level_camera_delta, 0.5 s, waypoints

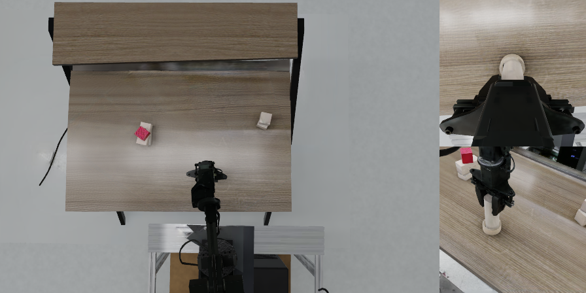R -34 1074 2, 0 100 1, 100 0 -9, 29. Camera 1150, 0 100 7, 100 0 0

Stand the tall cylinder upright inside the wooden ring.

R501501500499501500527
